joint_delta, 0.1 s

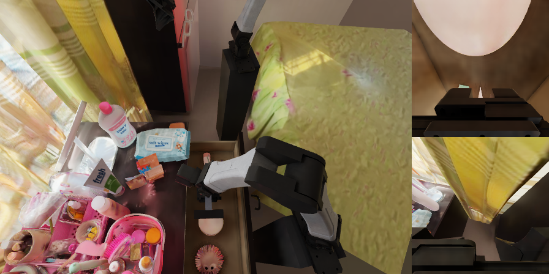R joints 0 73 72 -42 0 0, 335 -382 229, 73 1 -69, 1 -100 0, 74. L joints -35 123 62 -24 12 -115, 262 111 -77, -5 -22 -97, 98 -19 -1, 8. Camera 323 366 714, -10 -46 -88, -98 21 0

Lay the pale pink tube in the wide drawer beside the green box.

L502498501502507498492
